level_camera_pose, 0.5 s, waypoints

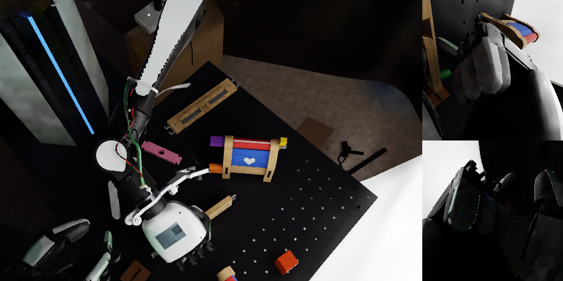R -169 644 140, 39 -18 90, -90 15 42, 21, tips 38 95 69, 39 49 74, 23 75 5, 40 72 -8, 55 70 -19. L -53 880 193, -2 100 3, 57 4 -82, 9, tips 19 -89 78, 18 -52 80, 14 -73 18, 31 -73 7, 48 -74 -3. Camera 913, 0 91 41, 100 0 0
R458661285539482590410515542021t500500500i500500500m500500500r500500500l500500500 L487720298498600503557504418009t500500500i500500500m500500500r500500500l500500500

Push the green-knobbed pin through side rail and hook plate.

R458661285539482590410515542028t500499500i500501500 L487721298497600505557505418000
